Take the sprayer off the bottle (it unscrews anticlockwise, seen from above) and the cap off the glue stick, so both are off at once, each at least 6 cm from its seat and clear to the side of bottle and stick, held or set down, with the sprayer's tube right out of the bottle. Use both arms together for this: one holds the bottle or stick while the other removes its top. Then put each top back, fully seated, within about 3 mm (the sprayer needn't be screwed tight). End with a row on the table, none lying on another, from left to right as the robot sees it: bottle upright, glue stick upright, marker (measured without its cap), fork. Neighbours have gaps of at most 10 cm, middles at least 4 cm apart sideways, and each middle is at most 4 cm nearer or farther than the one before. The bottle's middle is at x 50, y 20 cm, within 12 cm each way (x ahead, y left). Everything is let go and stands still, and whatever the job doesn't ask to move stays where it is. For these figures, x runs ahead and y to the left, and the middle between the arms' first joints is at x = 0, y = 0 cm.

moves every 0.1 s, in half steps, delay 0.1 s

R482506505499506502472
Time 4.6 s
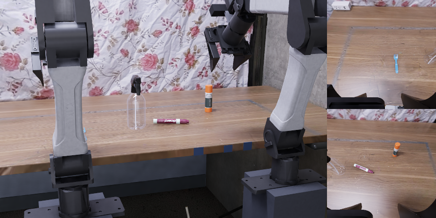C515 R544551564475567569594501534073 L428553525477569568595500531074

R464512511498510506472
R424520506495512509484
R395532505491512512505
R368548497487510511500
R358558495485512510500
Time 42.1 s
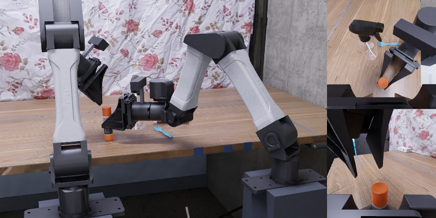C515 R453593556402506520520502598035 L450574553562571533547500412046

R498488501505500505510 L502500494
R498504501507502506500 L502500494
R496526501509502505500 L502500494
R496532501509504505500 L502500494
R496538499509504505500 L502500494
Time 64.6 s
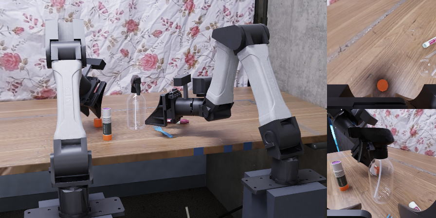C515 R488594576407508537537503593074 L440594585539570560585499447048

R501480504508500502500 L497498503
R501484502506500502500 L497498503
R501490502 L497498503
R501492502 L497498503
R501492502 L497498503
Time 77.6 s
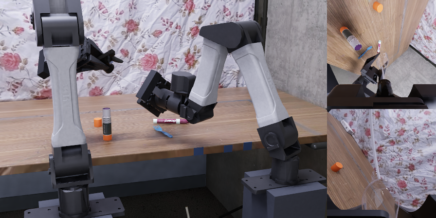C515 R488576582436493577550420534056 L456543550556560557490436576028

L529474415496500499490
L565482414498496501490
L582492411
L582496421500496500490
L559498443
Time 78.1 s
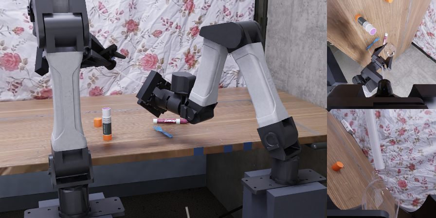C515 R488576582436493577550420534056 L464539533557561556490438578028

L540502461501496502490
L516502486501494502490
L502502501503494503490
L495504503499496502490
L496504501499500502490
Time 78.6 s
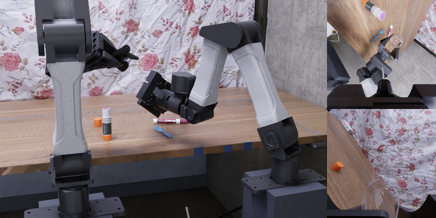C515 R488576582436493577550420534056 L471538525557560556490438578028

L498502501
L498502501
L498502501
L496502501
L496502501
L498502501
L498502501
L498502501
L498502501
L498502501
hold
L498502501
hold
L487502509500504500490
L475500516501506498490
L450502540
L429502555
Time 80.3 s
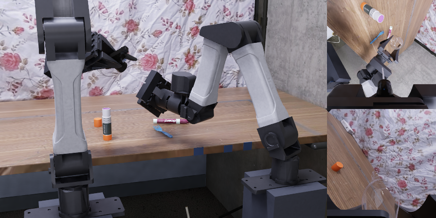C515 R488576582436493577550420534056 L469539528557561555492437578028

L424504566499502498490
L428506565
L448506561505502497490
L461506560511500499490
L487520542503498497490
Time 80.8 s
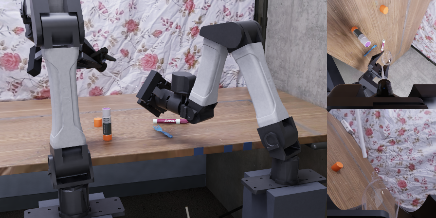C515 R488576582436493577550420534056 L454542542556562556491438578028

L500530539499496498490
L503520528
L502514521
L504500507501500498490
L505490497
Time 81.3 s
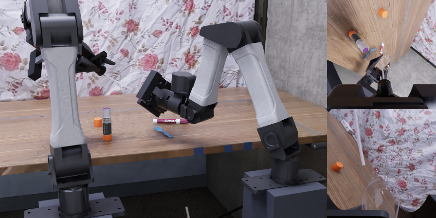C515 R488576582436493577550420534056 L453545546555562556490438578028

L505490497
L505492497
L505492497
L505492497
L505492497
L505492497
L504492499
L504492499
L504492499
L505492497
L505492497
L504492499
L502492499
L502492499
L502494499
L502496499
L502494499
L502496499
L502494499
L502496499
L502494499
L502496499
L502496499
L511476497503502497490
L521456493505502495490
L519458493505502495490
L515466492505500495490
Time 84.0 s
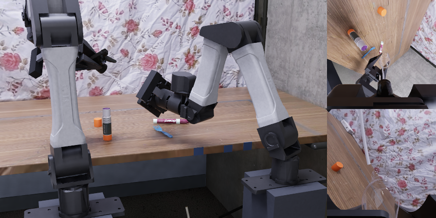C515 R488576582436493577550420534056 L454543547556561556490438578028

L504490495501500498490
L497508497500500500490
L497508497
L497508497
L497508497
L497508497
L497508497
L499508498
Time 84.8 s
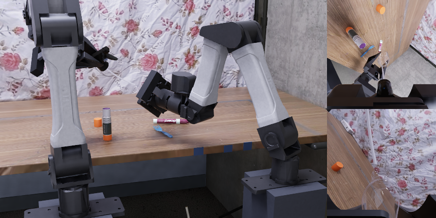C515 R488576582436493577550420534056 L455542547556561556490438578028

L501504498
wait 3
R498502499494500507490 L499496502497494497490
R496506499488498513490 L501494504490490491490
R496506499488498513490 L500494506491490489490
R496504499491498512490 L498494506492490492490
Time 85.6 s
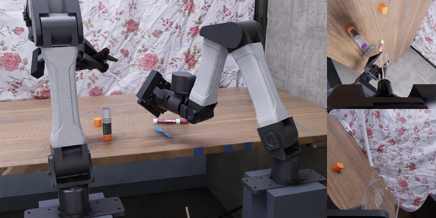C515 R488576582436493577552422536056 L455543547557561555488440579028

R488502491494496509490 L499496504493492494490
R479500484496494505490 L499496502495494495490
R471500476497492503490 L498496501497496497490
R463500467499490504490 L498498501
R461500467499488502490
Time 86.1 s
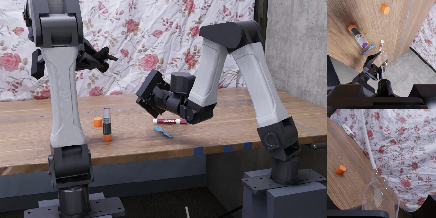C515 R486577580435494575553425540056 L455543547557561555485442580028

R467500470499490502490
R481500485 L502498501
R489500493 L502498499500500500490
R495500496
R494500498
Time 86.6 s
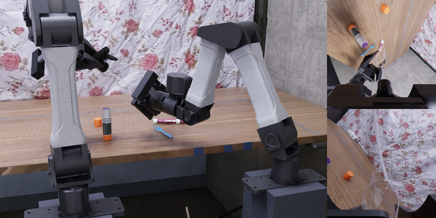C515 R482577576432494573551425542056 L455543547557561555485442580028

R496500499
R496500499
R496500499
R496500499
R496500499
R496500499
R496500499
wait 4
L504518518498496501490
L508538533497494503490
L523530537504490509490
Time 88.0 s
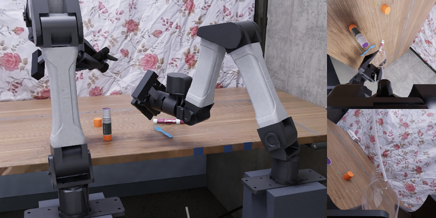C515 R482577576431494573552426542056 L455543547557561555484443580028

L538514537512488518490
L552512539515488521490
L556510544518486519490
L552542560511490513490
L543580572500492506490
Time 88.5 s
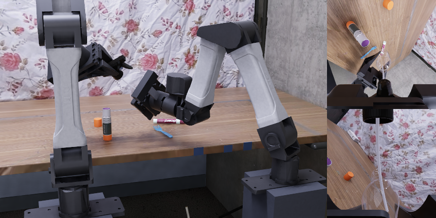C515 R482577576431494572552426542056 L467549550551564557486441579028

L529584568497492503490
L521584562496494501490
L515570550496494501490
L515554545
R484468491508492508490 L513560535498500506490
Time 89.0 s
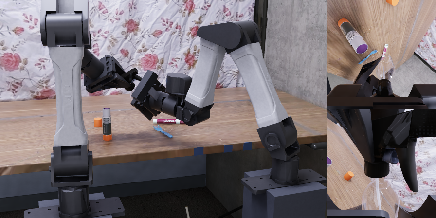C515 R482577576431494573552426543056 L473559557550565557486441579028

R468438479517486515490 L515578523493504511490
R460418471521480520490 L512582509502528530490
R454396463526476526490 L510582501514550549490
R454396463526476526490 L508580500521562560490
R454396463526476526490 L508576500524564563490
